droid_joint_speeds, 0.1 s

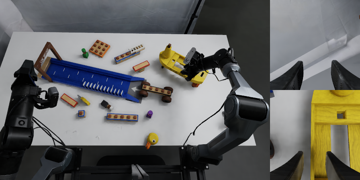R joints 7 109 -76 31 54 -84, 413 -277 114, 27 40 -87, 83 -55 0, 30. L joints -19 40 -50 49 35 71, 256 322 395, 98 16 -13, -19 45 -87, 38. Camera -6 2 851, 38 -2 -92, -1 -100 2

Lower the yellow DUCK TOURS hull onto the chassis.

[0.07, 0.19, 0.06, 0.09, -0.25, -0.10, 0.71, 0.00, 0.00, 0.00, 0.00, 0.00, 0.00, 0.63]
